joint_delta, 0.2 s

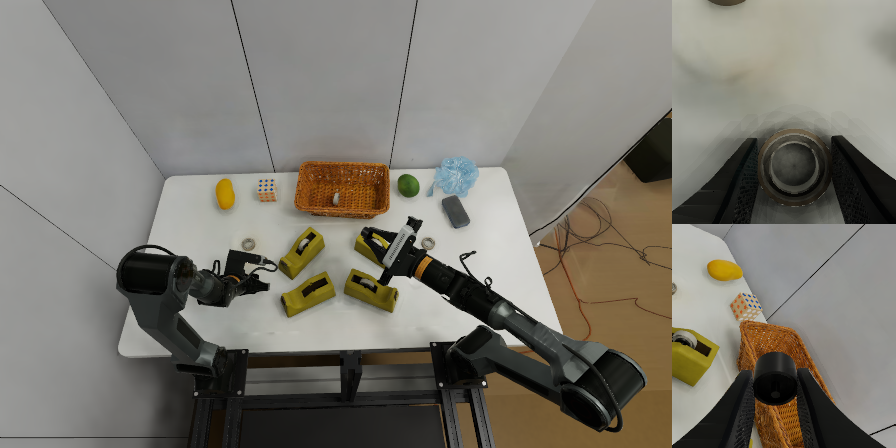R joints 35 54 -18 -32 -24 -16, 234 -87 272, 69 70 -20, 62 -42 67, 23. L joints -9 99 -12 0 -23 -1, 250 254 17, 50 -9 -86, -18 -98 0, 40. Camera -154 -1 974, 52 0 -86, -4 -100 -2

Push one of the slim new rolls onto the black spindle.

R500500500500500500477 L498463510497508495493
